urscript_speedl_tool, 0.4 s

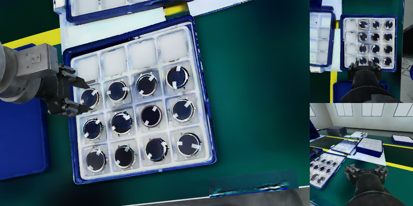R 96 531 195, -31 60 74, 92 -1 39, 102. L -367 667 148, 9 100 1, 16 0 -99, 45. Camera 697, -31 93 18, 95 32 0

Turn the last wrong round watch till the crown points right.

speedl(in_tool([0.000, 0.000, 0.000, 0.00, 0.00, 0.00]), a=5) # right
rq_move(0) # right
speedl(in_tool([0.000, 0.000, -0.004, -0.01, 0.01, 0.00]), a=5) # left
rq_move(106) # left
